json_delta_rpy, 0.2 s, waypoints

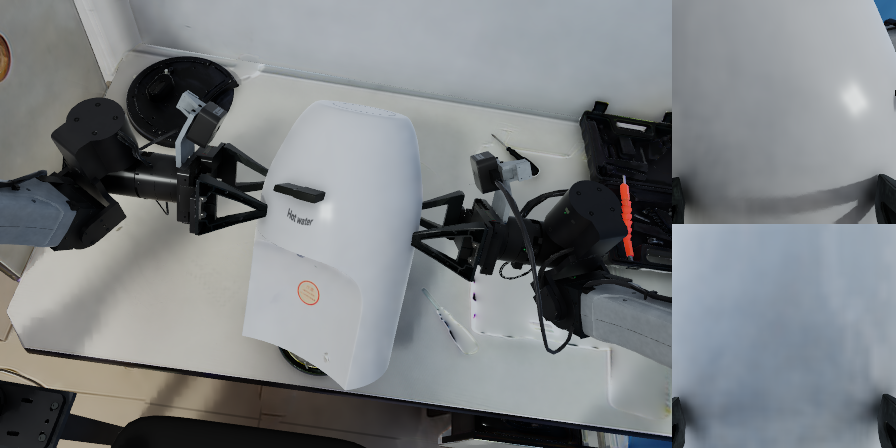R 279 -116 211, -1 100 -3, 75 -1 -66, 95. L 282 82 218, 4 -100 0, -80 -3 60, 95. Camera -9 2 720, 47 -3 -88, 14 -98 11

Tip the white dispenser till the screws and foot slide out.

{"right": {"position": {"x": -28.7, "y": 15.0, "z": 23.6}, "rotation": {"roll": 2.7, "pitch": -11.0, "yaw": 4.6}}, "left": {"position": {"x": -33.0, "y": -14.2, "z": 19.6}, "rotation": {"roll": -1.9, "pitch": -6.9, "yaw": -3.6}, "grip": 0.95}}
